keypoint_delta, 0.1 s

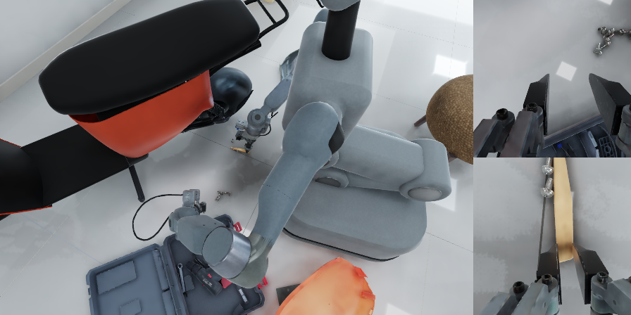R 66 1229 767, -11 99 3, 29 0 96, 14. L -163 1095 410, 1 85 53, 100 0 -1, 36. Camera 1244, 0 86 51, 100 -1 0

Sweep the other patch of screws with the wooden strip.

R497500495504500513495500486 L500500500495500500504500500
